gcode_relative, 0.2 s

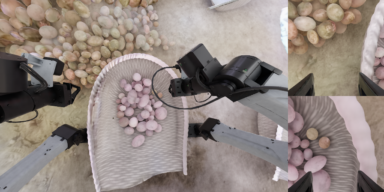R 190 -157 156, 22 16 -96, 10 -99 -14, 52. L 183 255 227, 51 -8 -85, -16 -99 -1, 50. Camera 53 1 573, 25 -4 -97, -4 -100 3

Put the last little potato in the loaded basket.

T1 G91 G1 X-2.3 Y-33.5 Z1.0 A2.1 B5.7 C-14.8 S52.0
